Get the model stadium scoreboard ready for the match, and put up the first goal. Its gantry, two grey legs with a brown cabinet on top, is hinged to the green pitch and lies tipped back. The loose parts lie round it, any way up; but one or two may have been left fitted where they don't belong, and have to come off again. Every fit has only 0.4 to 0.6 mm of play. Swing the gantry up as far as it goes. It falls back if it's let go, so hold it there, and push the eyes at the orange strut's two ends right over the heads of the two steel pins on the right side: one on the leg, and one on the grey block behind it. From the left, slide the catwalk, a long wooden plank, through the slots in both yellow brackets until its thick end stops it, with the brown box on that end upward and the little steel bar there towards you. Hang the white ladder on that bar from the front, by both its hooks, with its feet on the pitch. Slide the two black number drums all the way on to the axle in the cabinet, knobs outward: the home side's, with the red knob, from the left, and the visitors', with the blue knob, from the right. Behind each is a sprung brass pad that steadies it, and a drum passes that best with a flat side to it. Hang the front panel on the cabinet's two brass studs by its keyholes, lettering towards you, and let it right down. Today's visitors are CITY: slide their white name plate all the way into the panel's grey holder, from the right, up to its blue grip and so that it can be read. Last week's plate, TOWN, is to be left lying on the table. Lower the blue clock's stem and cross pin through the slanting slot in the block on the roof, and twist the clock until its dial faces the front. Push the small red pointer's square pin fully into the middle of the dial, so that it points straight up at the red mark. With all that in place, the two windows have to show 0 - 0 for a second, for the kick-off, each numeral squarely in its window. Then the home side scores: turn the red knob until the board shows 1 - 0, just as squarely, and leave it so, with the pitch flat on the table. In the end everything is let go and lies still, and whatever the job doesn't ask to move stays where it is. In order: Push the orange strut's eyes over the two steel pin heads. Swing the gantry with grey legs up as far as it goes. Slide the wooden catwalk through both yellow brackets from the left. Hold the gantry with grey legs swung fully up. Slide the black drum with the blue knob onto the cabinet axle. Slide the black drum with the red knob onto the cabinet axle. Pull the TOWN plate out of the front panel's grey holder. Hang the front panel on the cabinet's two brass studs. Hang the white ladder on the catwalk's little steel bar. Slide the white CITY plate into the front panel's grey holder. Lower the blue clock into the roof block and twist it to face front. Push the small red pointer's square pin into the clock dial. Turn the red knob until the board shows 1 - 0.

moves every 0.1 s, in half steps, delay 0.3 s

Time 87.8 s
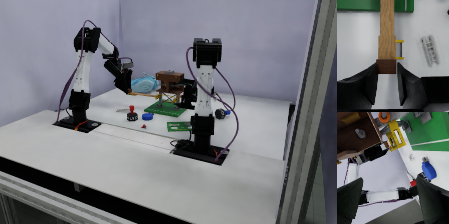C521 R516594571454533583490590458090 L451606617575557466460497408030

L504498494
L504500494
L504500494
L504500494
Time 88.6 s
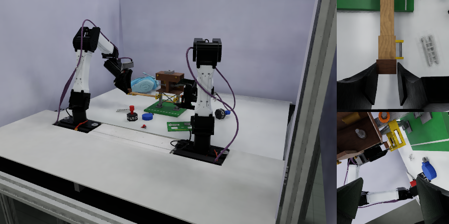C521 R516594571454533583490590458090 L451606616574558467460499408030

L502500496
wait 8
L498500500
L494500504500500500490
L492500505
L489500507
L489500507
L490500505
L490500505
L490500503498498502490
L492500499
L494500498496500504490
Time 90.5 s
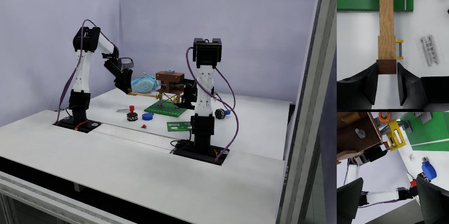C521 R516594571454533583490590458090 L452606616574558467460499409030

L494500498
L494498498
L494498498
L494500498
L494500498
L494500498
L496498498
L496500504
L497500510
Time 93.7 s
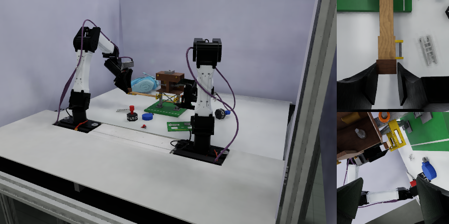C521 R516594571454533583490590458090 L451605616574558466459498409030

L493506485490502503490
L495506484488502503490
L497506490488502503490
L498508494490502503490
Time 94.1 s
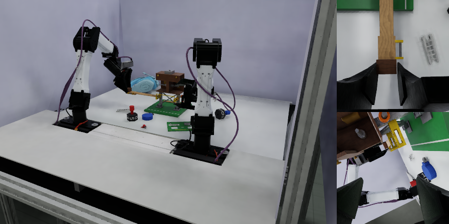C521 R516594571454533583490590458090 L451604617574558466459499409030

L498506496492502501490
L499506492492502501490
L497504490492502501490
L497502490492502501490
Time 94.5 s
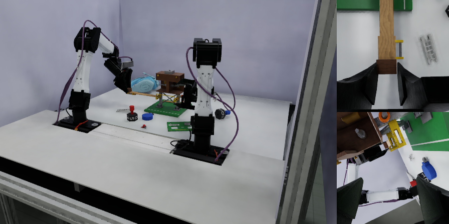C521 R516594571454533583490590458090 L451605617574558465458497409030

L497502490494500502490
L497502488494500502490
L497502488494500502490
L497502490494500502490
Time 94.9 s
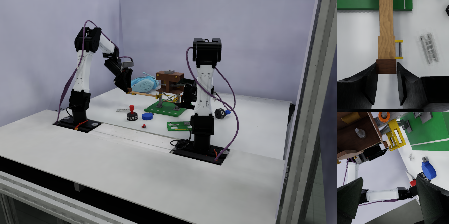C521 R516594571454533583490590458090 L451605617573558464458497409030

L499504492
L498504494
L500504498
L500504498
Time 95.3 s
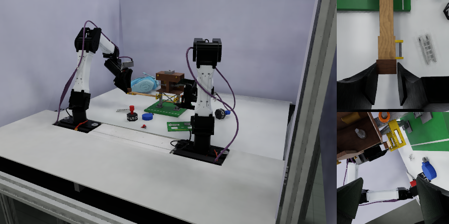C521 R516594571454533583490590458090 L451605616573557463458495409030

L500504498
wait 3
L500502498
L502502496
L504500496
L504500498502500498490
L506498502
L508498503
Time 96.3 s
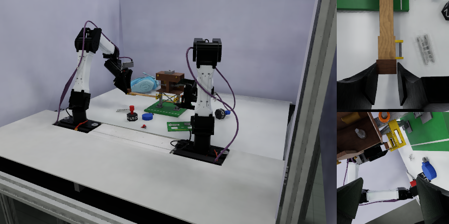C521 R516594571454533583490590458090 L451605615573557462458493410030

L510496505506500496490
L510496503506500496490
L512494503506500496490
L512492503508500497490
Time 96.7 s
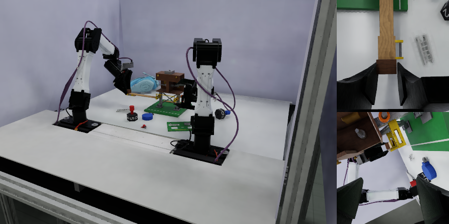C521 R516594571454533583490590458090 L450606615573557461458492410030

L514490503508498497490
L514488503508498497490
L516484503506498496490
L518480505508498497490
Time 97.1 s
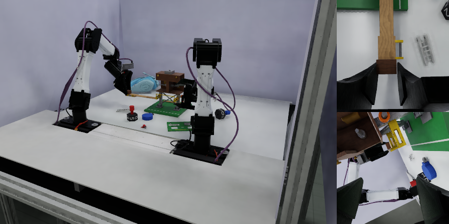C521 R516594571454533583490590458090 L451607615572557461457493410030

L516478505508498497490
L511478507508498495490
L509478507508498495490
L507478507508498495490
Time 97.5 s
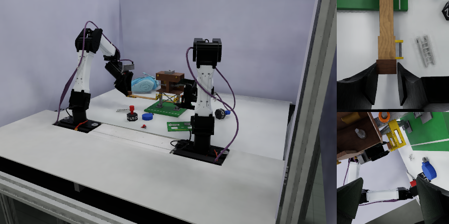C521 R516594571454533583490590458090 L452608614572557461457492410030

L507478507508498495490
L508478505506498496490
L508482503
L506488502
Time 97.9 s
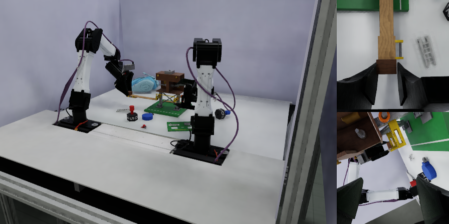C521 R516594571454533583490590458090 L452608614572558462457493410030

L506490502
L506492502
L506492502
L506492502
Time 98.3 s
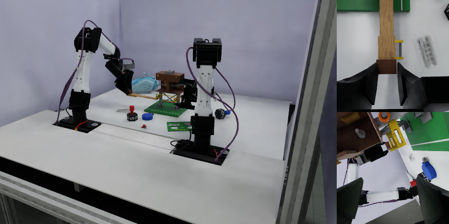C521 R516594571454533583490590458090 L452607614572559463458495410030

L506492502
L506494502
L506494502
L506494502
L506494502
L506494502
L504494502
L504494502
L504496502
L502496500
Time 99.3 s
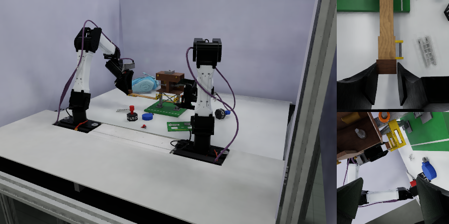C521 R516594571454533583490590458090 L452607615572559463458495409030

hold
hold
hold
L494500500
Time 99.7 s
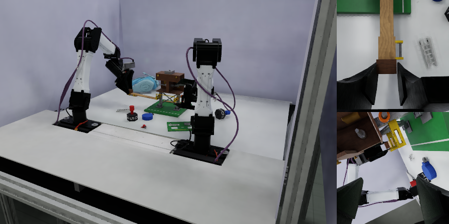C521 R516594571454533583490590458090 L453606615573558464458496409030

L488500501
L486500503
L486500503
L484500505
L481502507
L481506507
L482510505
L484512499496500504490
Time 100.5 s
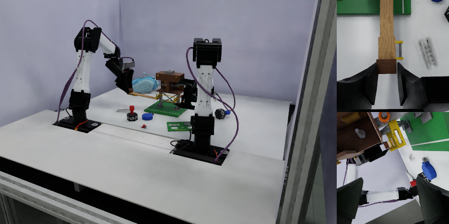C521 R516594571454533583490590458090 L453605615574557464457497410030

L484512495494500506490
L482512495492500505490
L484512495490500505490
L484512495486500505490
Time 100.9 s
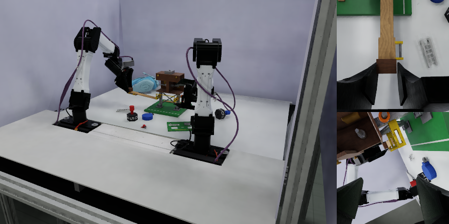C521 R516594571454533583490590458090 L453604616574556464458498409030

L484512495484500505490
L484516495482500505490
L483520493482500505490
L484522497482498505490
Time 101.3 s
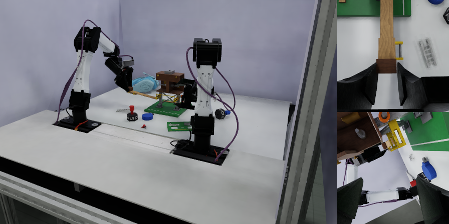C521 R516594571454533583490590458090 L453602616574556464458497409030

L484524501484500505490
L484524499486500505490
L484524499488500505490
L484524495490500505490
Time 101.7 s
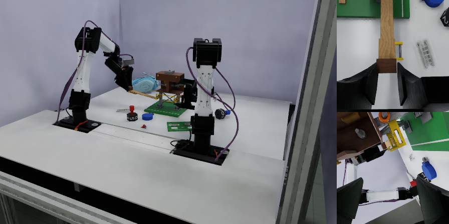C521 R516594571454533583490590458090 L453602616575554462458494409030

L486524495492500505490
L486526495491502507490
L486526495491502507490
L486526495491502507490
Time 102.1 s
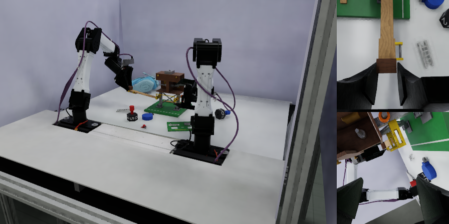C521 R516594571454533583490590458090 L453601617576553461459492409030

L488524495493502507490
L488518495499504508490
L490510497502504506490
L490508497502502506490
